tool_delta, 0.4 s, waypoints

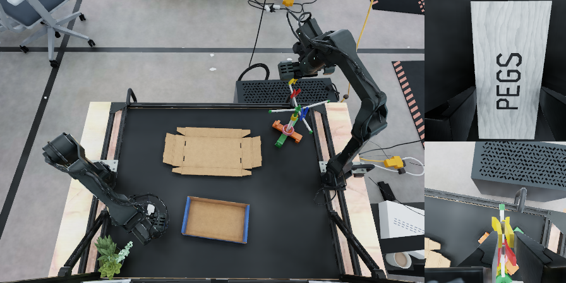R 312 741 609, -7 94 33, 98 2 17, 13. L -265 1013 129, 0 100 1, 99 0 -12, 53. Camera 1025, 0 91 42, 100 0 0

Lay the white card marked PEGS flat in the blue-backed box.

R500500500500500500498 L500500494500500500458
